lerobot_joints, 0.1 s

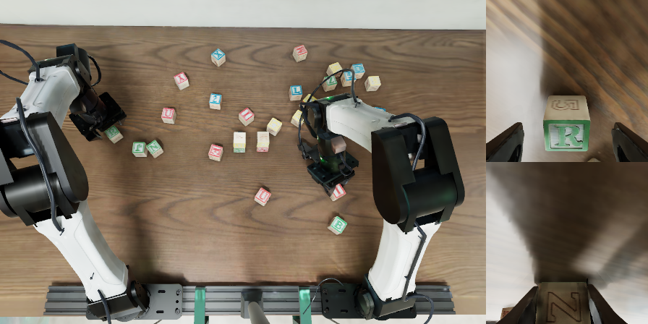R joints 14 123 75 -70 8 -13, 257 -209 15, -43 -25 -87, 50 -87 0, 30. L joints 15 126 94 -58 0 -25, 406 361 41, 1 1 -100, 65 -76 0, 58. Camera 62 34 787, 32 -2 -95, 0 -100 2
{"right_j1.pos": 14.4, "right_j2.pos": 123.3, "right_j3.pos": 75.2, "right_j4.pos": -70.3, "right_j5.pos": 7.6, "right_j6.pos": -13.3, "right_grip.pos": 31, "left_j1.pos": 14.9, "left_j2.pos": 126.0, "left_j3.pos": 94.3, "left_j4.pos": -57.6, "left_j5.pos": 0.0, "left_j6.pos": -25.1, "left_grip.pos": 60}

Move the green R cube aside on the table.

{"right_j1.pos": 14.3, "right_j2.pos": 120.4, "right_j3.pos": 75.1, "right_j4.pos": -71.1, "right_j5.pos": 6.9, "right_j6.pos": -13.0, "right_grip.pos": 14, "left_j1.pos": 15.0, "left_j2.pos": 127.8, "left_j3.pos": 91.2, "left_j4.pos": -54.8, "left_j5.pos": 0.3, "left_j6.pos": -25.0, "left_grip.pos": 61}
